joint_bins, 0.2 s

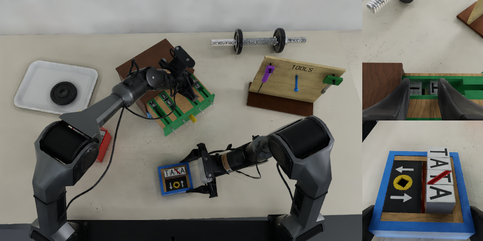R joints 26 116 -28 -78 -56 6, 161 -34 20, -14 81 -57, 99 17 0, 88. L joints -33 121 -89 -41 23 54, 447 -52 126, 42 -57 -70, -81 -58 -1, 30. Camera -1 -4 865, 38 -2 -92, -3 -100 1

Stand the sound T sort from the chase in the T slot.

128 128 128 128 128 128 185 129 128 128 128 129 129 71
